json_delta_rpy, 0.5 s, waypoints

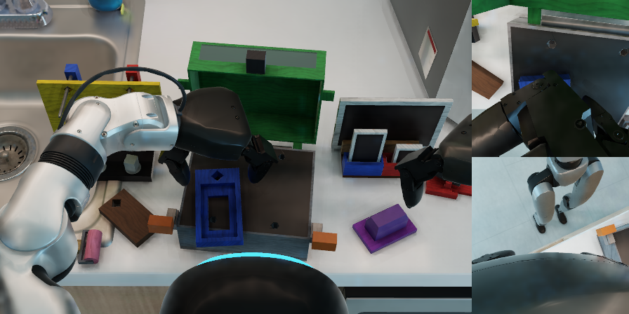R 260 -199 149, -32 25 -91, 40 91 11, 67, tips -44 41 122, -44 117 117, -61 44 48. L 345 44 85, -25 -2 -97, 3 -100 1, 71, tips 43 44 123, 47 124 118, 60 45 48. Camera -114 -2 757, 59 3 -81, 4 -100 -2

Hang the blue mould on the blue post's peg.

{"right": {"position": {"x": -0.3, "y": -0.1, "z": 0.5}, "rotation": {"roll": -0.1, "pitch": -0.1, "yaw": 0.4}, "grip": 0.75, "thumb": {"thumb_x": 0.0, "thumb_y": 0.6, "thumb_z": 0.1}, "index": {"index_x": 0.2, "index_y": -0.5, "index_z": 0.0}}, "left": {"position": {"x": -1.2, "y": 1.8, "z": -16.1}, "rotation": {"roll": -0.1, "pitch": 0.5, "yaw": 0.9}, "grip": 0.79, "thumb": {"thumb_x": -0.1, "thumb_y": 0.9, "thumb_z": 0.1}, "index": {"index_x": -0.2, "index_y": -0.8, "index_z": 0.1}}}
